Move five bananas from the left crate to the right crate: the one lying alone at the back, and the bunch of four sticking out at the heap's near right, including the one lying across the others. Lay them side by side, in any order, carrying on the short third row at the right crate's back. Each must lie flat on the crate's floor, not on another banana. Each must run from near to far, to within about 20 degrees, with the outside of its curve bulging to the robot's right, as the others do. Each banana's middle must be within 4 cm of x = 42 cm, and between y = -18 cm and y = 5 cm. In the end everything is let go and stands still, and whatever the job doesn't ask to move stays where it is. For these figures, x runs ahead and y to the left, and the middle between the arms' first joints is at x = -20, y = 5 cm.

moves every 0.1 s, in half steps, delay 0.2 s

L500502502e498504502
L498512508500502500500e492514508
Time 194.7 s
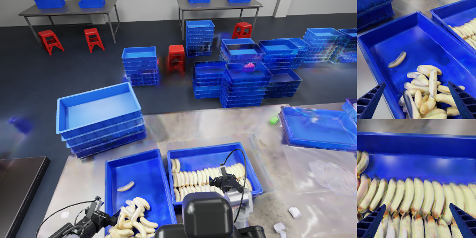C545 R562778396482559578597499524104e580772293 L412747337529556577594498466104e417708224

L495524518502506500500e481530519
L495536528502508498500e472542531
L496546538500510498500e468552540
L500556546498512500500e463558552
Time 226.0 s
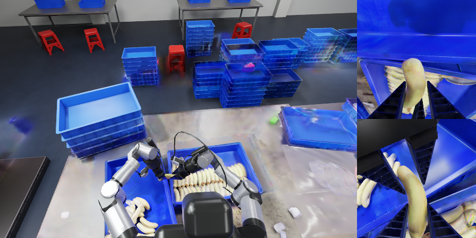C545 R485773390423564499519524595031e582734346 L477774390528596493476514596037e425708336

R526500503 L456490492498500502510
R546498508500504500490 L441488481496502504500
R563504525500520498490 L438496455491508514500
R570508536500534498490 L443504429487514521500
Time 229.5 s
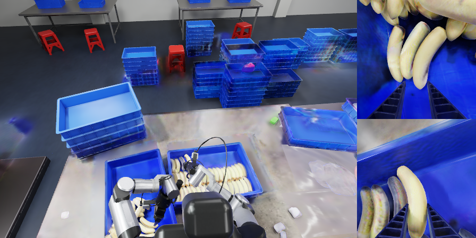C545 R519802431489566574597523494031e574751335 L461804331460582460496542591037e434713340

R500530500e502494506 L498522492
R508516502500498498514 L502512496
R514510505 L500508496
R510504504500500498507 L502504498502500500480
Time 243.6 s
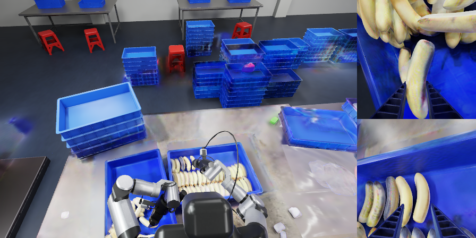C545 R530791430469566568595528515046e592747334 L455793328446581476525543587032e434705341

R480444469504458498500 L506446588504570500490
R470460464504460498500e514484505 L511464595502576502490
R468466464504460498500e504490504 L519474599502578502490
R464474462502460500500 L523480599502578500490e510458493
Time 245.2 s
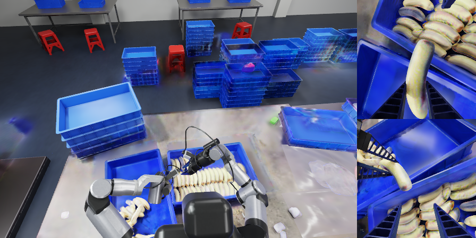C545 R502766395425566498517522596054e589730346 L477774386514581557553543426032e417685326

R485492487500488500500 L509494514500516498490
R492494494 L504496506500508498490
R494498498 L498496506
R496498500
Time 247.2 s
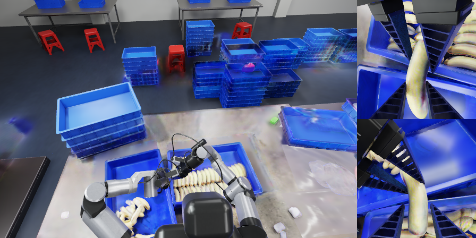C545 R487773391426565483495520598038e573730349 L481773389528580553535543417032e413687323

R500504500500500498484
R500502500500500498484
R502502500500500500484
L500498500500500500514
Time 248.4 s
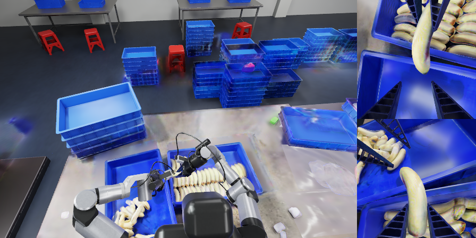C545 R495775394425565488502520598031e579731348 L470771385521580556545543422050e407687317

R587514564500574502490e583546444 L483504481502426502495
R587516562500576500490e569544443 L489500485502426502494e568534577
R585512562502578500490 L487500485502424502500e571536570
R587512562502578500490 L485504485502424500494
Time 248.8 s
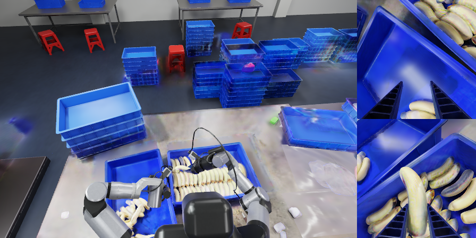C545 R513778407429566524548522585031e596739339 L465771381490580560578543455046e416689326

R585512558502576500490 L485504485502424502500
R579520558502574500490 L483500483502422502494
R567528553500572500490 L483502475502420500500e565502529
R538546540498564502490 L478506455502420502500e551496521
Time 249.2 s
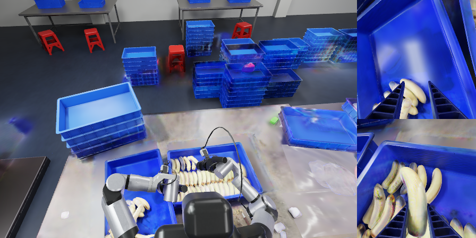C545 R532782421455566560588521543031e601745332 L462772377459579545590544505040e431695338

R520558533498556502490 L475508439500422504500
R507558520498538500490 L474514413498422504500
R499544514498524500490 L475520397500420502500
R498520508500512500490 L473522393498420502500
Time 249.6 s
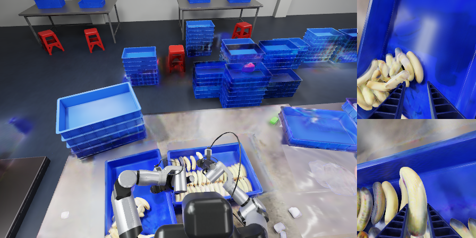C545 R540791430486566574598522500031e591752331 L458773365440579515571544556037e440697342

R496506502e486508495 L471520392498422502500
L477522393498422502500e459494484
L483524393498424502500e453484478
L490534409498428504500
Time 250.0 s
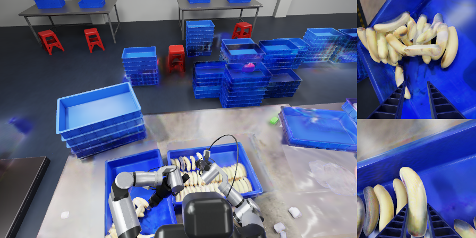C545 R539795431492566575597521492031e586754331 L454778343442578478526544586037e435699341

L506548418498434502500
L519558435496446500500
L526560451496456500500e492526498
L522546469498470502500e500518500
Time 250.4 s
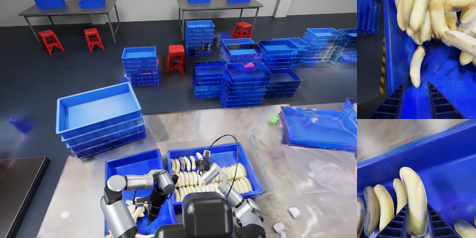C545 R539795431492566575597521492031e586754331 L455786325460578452480544588037e427700337

L511528481498482502500
L505514488498492500500
L498506494
L498502496
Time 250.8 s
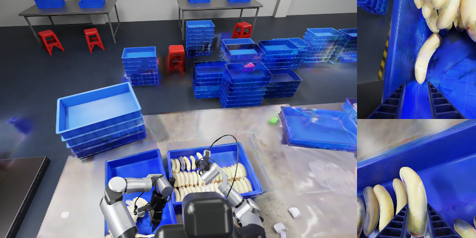C545 R540795431492566575597521492031e586754331 L459794320470578444464545582037e426704337

L498502496
L498502496
L496502496
hold
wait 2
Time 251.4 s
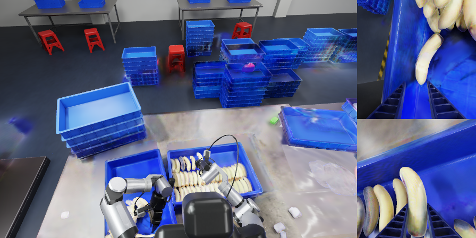C545 R540795431492566575597521492031e586754331 L459794319471577444463545581037e426705337

hold
R498508504498498500490 L504512498
R498516508496498502490 L506522496
R493526514496498502490 L508542492
R491534516496498500490 L509558488500498500500
R494540510 L503558484
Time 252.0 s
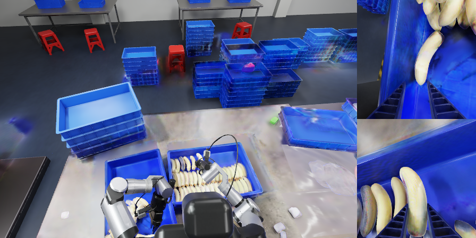C545 R540798432491567573597522492031e585754331 L460798319471577444464545581037e427707337

R496540506 L499550486e500546494
R498532502 L498534490e498538494
R498526500 L502520492
R498516500498500500514 L504510498
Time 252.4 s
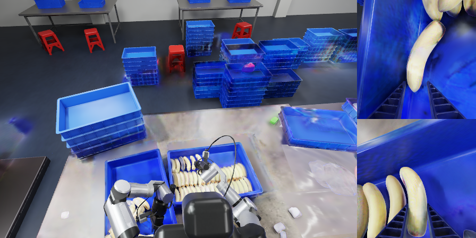C545 R539806434490568572597522492031e582754332 L460809316471577444463545581037e428715337

R498508500498500500506 L504506496
R496500500500498500507 L504506496500500500480
R496498500 L504504496500500500480
L502504502502500500484e496510496
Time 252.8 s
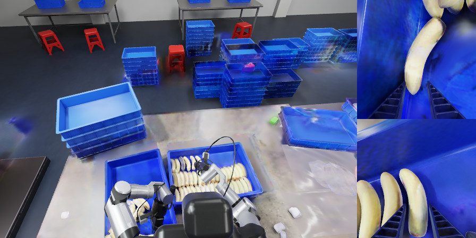C545 R539809434491569572597521492038e581754332 L460810315471577443463545581033e428717337

L500504504502500500488e496508496
L500502504502500500488
L500502504502500500488
L500504504
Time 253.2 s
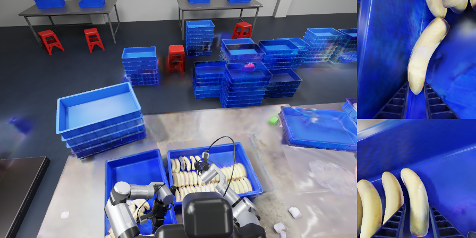C545 R538809434490569572597521493040e581754332 L460810315471577443463546581026e428718337

L500504504
L500502504
L500502504
L500504504
L500504504
L500502504
L500502504
L500504504
L500504504
L500502504
L500502504
L500504504
L500504504
L500502508
L499502514
L501502522
L501502530
L501500530
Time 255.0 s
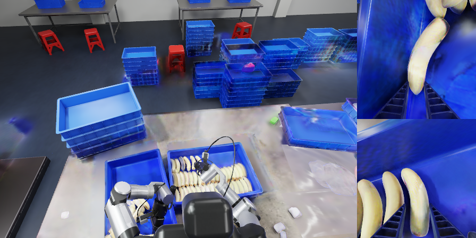C545 R538809434490569572597521493040e581754332 L460810315471576442463547580026e428718337

L503500526
L503500516502500498514
L503500512502500498511
L502500508502500500507
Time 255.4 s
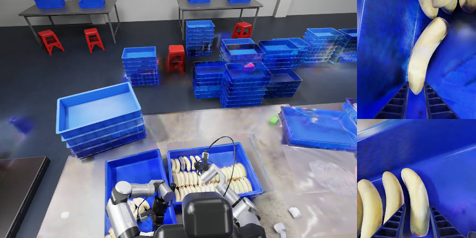C545 R538809434490569572597521493040e581754332 L460810319471576442462546580027e429718337

L502500504
L502500504
L502498504
L502498504
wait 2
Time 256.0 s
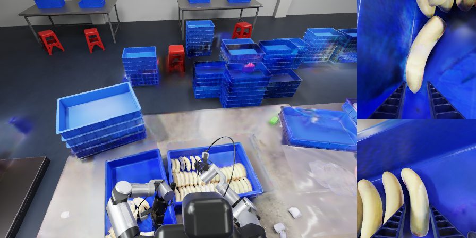C545 R538809434490569572597521493040e581754332 L460810320471577443463546581036e429718337

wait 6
L498500498500500500505
L496500496500500500505
L488500491502500502506
L483502487
L481504485504500504500
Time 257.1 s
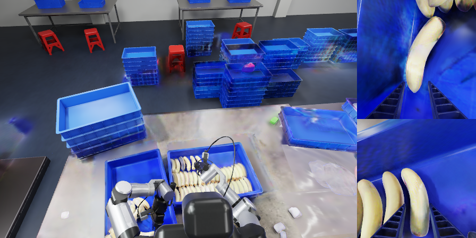C545 R538809434490569572597521493040e581754332 L460810320470577444462545581041e429717337

L479504487506500506500
L485504489
L490504494
L494506496500500502493
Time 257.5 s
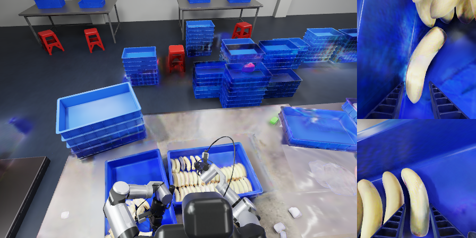C545 R538809434490569572597521493040e581754332 L456810318468578446461541582043e427716336

L494506496500500502493
L496506496500500500478e494512494
L498504496500498500481e492512494
L500502496498498500485
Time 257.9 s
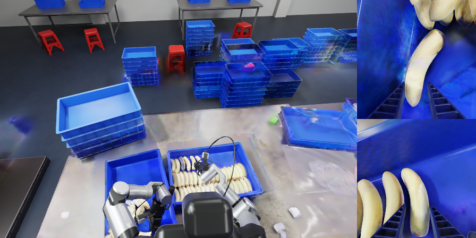C545 R538809434490569572597521493040e581754332 L455811318467578447461540583033e426717336

L500500496498500500486
L498500498500500500486
L498500498
L498502498
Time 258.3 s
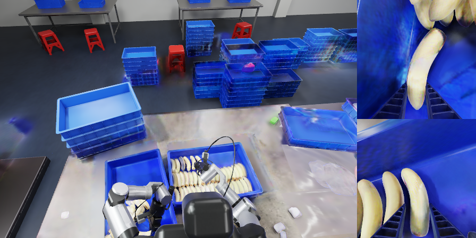C545 R538809434490569572597521493040e581754332 L455811318467578446461540583029e426718335

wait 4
R502492500 L504492502
R504482500 L508482506
R508460498500498500500 L517460519500502500490
R510440496500494500500 L523442529
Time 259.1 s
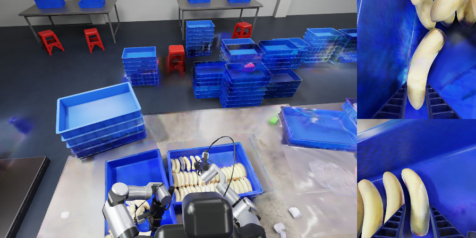C545 R539808434490569572597521493040e582754332 L455811317467578446460540582029e426717335

R510414491502482502506 L524422537502514498490
R507400484502470502506 L520406539500526498490
R501404476502462500507 L516404549502542498490
R488414469502456500505 L507410556504556498490e549426522
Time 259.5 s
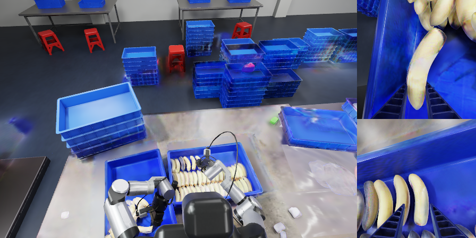C545 R540794432482570570598522503044e589750333 L459797322464577448466541584029e429711338

R476436467502456502500 L507430570502568498490e561428523
R470454468502458502500 L502450582502574500490
R462472466500460500500 L506468590502576500490
R459476470502464500500e498494506 L507478594502578498490
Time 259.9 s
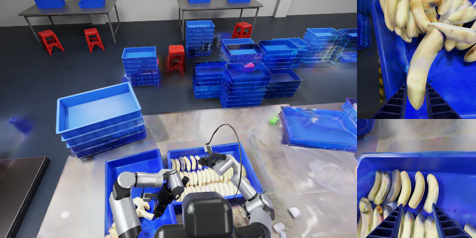C545 R536779425460569560591522535049e599744334 L461782334447578468506541591029e438698342

R458482468502464502500e492498506 L511482597502578498490e536454502
R452484464500462504500 L511482595502578498490e526446495
R450484461498460502500 L509482601502584500490
R448482461500460502500 L509482601502586500490
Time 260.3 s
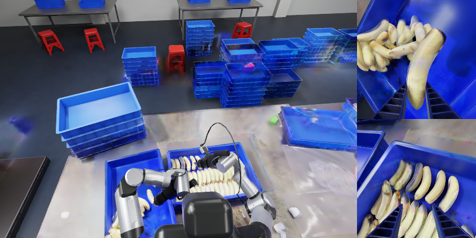C545 R528775418444568547577521560049e600741335 L462778354439580503557540572029e446692343

R446484461500460502500 L514484583500584498490
R448486461498460502500 L515486567500580498490
R450484463498462502500 L520490549500578500490
R450486463500462502500 L524494537500578500490
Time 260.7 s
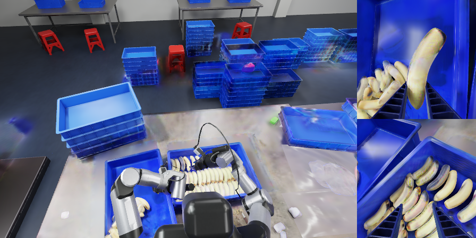C545 R518771410432568529556521580049e597738339 L465775373454580539589539524029e441686340

R450486461500462502500 L529496529498580500490e418514464
R450486459498462502500 L527496525498578500490e410522455
R450484461498462502505 L531500522498576496490
R450484461498462502505 L529496523500576496490
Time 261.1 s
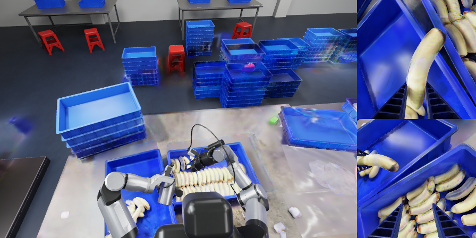C545 R509767402426567509530521593049e590734344 L470774382484580557586540468029e427685334

R456488466498466500500 L521498521500564500490
R461490470498470500500 L515496521500552500490e460512466
R471492477498480502500 L509496514500536498490e471514477
R481496485498488502500 L503494512500518496490
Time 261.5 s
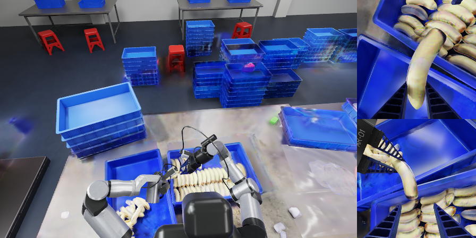C545 R500764395426567489505521598054e581729349 L475774386516581556557539428029e414685324

R489502489500494500500 L506496506500508500490
R490502494 L500496506
R494502496 L502496504
R496504496 L500496504
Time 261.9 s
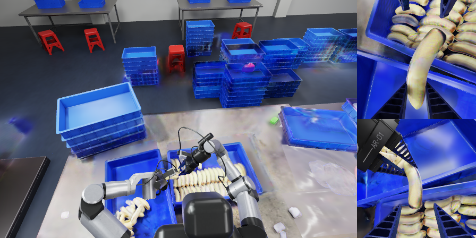C545 R497763393427566484497521598054e577726350 L476774387524581553548538421029e411687321

R496504496 L500496504
R496504496 L500496504
R496504496 L500496504
hold
hold
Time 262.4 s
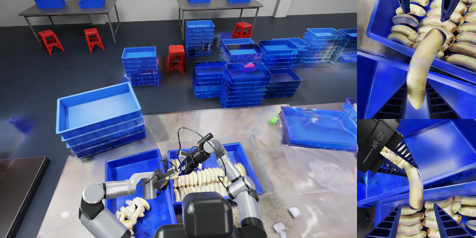C545 R497763393427566483497521598054e577727350 L476774387524581554548538421029e411687322

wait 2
R492506498
R484514495
R470528491
R461538488498498502500
R461538488
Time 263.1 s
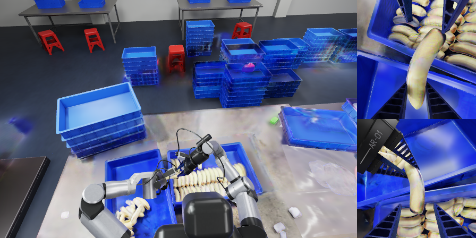C545 R494765392427566483497522598054e575728350 L476774388523581554548538421029e411687322

R468534492
R478522495500500500474
R488512495500500500474
R496504500500500500471
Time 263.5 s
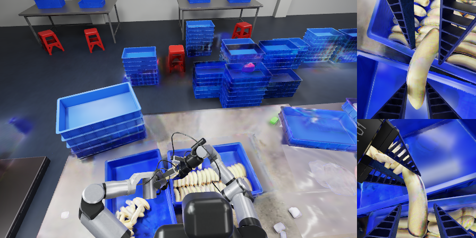C545 R487772390427565482496522597048e571731349 L476774388523581554548538421029e411687322

R498502500500500500482 Le494508498
R500500500500500500482 Le494508498
R500500500500500500483
hold
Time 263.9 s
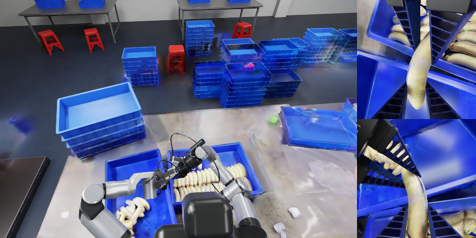C545 R486773390427565482496522597032e570731349 L476774388523581554548539421029e411687322

L500498500500500498514
L498498498500500498514
R510500502 L480496491500500500519
R518500505 L461496482498500502510
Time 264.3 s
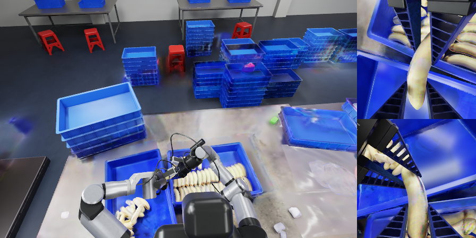C545 R486773390427565482496522597032e570731349 L476773388524581554548538421036e410687320

R545500516500506500490 L435488469498500502510
R569500529500514500490 L418478460500500500506
R592504545500532500490 L412470456498498500521
R603508555502548500490 L414468454498498500519
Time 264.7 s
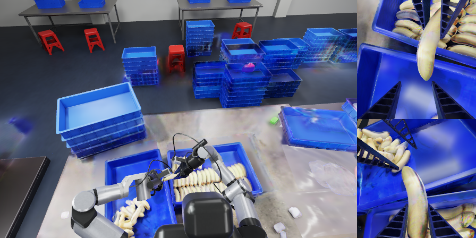C545 R491774391426566483498523597032e574733348 L467770384524580554547539421053e405685311

R613514568502564498490 L438474467500500500512
R611514572502572500490 L457486476
R612514574504574500490 L481494485
R613514572502574498490 L490502494
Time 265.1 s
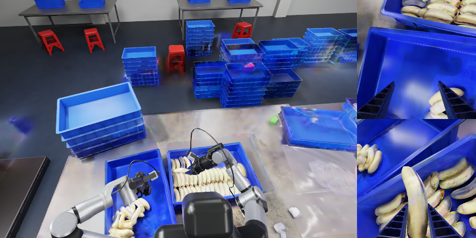C545 R512777403426566513537524590032e592739340 L452763377524580554548539421073e398683293

R617514572502578498490 L498506494
R622516576502582498490 L498506496
R603526569502576498490 L498506496
R583534562502570500490 L498506496
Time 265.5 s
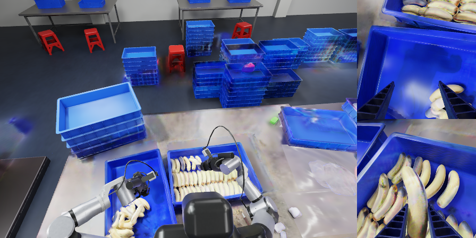C545 R536782419447567552581523554032e603745331 L450762376524580555548539421074e397683291

R542548542502556502490 L498504496
R520560531500546500490e438542495 L498504496
R503550518498530500490e446532497 L498504498
R500534510498520500490
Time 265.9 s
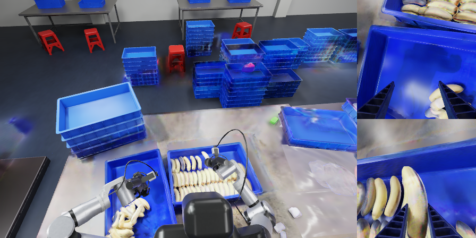C545 R551790431478566572597522510032e599751328 L450763376524581554548539421074e397683291

R504512506500510500490
hold
R502496502
R502496502
